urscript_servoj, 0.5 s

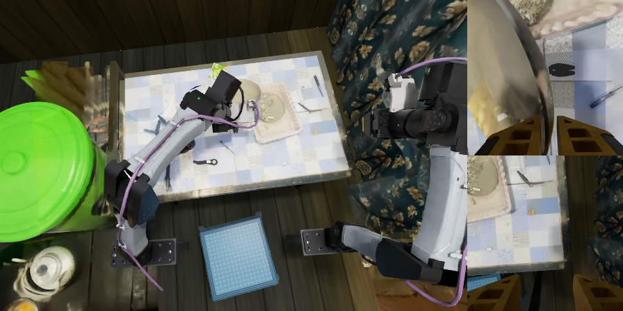R joints -13 79 100 -85 -5 -12, 276 -357 313, 46 0 -89, 0 -100 0, 34. L joints -37 120 109 -54 0 54, 400 4 147, 34 -25 -91, -94 -2 -35, 7. Camera 32 5 876, 31 -1 -95, -6 -100 -1
servoj([-0.2214, 1.3703, 1.7423, -1.4792, -0.0948, -0.2040]) # right
rq_move(161) # right
servoj([-0.6542, 2.0891, 1.8961, -0.9411, -0.0086, 0.9445]) # left
rq_move(235) # left

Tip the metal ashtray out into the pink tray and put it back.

rq_move(160) # right
servoj([-0.5961, 2.0873, 1.8615, -0.9171, -0.3539, 0.8032]) # left
rq_move(255) # left
